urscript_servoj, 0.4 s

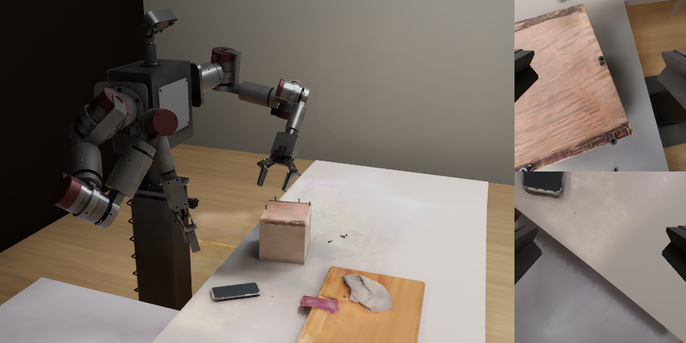R joints 136 -27 -88 -122 84 131 12, 313 -470 203, 29 -1 -96, 63 -75 20, 82. L joints 9 78 -17 -70 -99 63 33, 381 -15 209, -13 -62 -77, -98 20 0, 82. Camera 933 -1681 912, -32 88 -34, 94 34 0
servoj([2.3746, -0.4729, -1.5315, -2.1371, 1.4697, 2.2780, 0.2089]) # right
rq_move(1) # right
servoj([0.1528, 1.3586, -0.2931, -1.2298, -1.7225, 1.1025, 0.5764]) # left
rq_move(2) # left

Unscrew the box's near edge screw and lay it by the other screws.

servoj([0.2210, 1.4569, -0.2743, -1.1441, -1.6618, 1.0525, 0.6060]) # left
